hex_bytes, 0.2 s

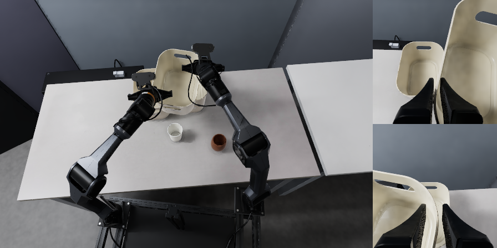R 45 712 652, -10 58 81, 99 10 5, 23. L -147 731 541, -1 59 81, 100 -5 5, 8. Camera 1062, -2 89 46, 100 2 0

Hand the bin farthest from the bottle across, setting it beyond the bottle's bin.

8007FB800813800802FFF8077ED8068047FE7F7FFF
